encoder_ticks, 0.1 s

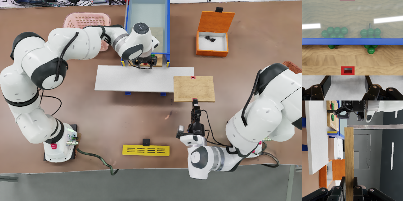R joints 96 8 25 -149 -58 75 71, 89 -214 257, 100 -6 -1, 1 0 100, 16. L joints -57 20 1 -115 2 136 -53, 365 34 145, 2 -1 -100, -4 -100 1, 66. Camera -304 -4 1267, 38 1 -93, -2 -100 -1
3143,2135,2337,355,1386,2896,2861,16,1399,2275,2062,743,2065,3597,1449,66

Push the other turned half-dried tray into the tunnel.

3143,2135,2337,355,1386,2896,2861,0,1401,2252,2055,757,2055,3548,1463,65
